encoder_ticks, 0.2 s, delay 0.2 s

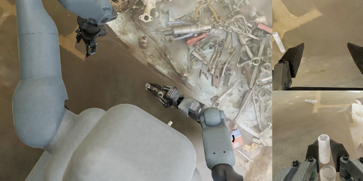R joints -49 73 -18 49 10 34 -53, 305 96 73, 0 96 -27, 100 1 1, 20. L joints -38 -53 139 -92 -119 39 -2, 283 398 152, -31 17 -94, -46 -89 0, 69. Camera 55 8 1467, 15 9 -99, 52 -85 0
1488,2881,1841,2603,2164,2435,1451,20,1611,1445,3633,1005,697,2489,2021,69

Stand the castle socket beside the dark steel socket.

1497,2895,1842,2562,2165,2453,1449,0,1611,1445,3633,1005,697,2489,2021,70
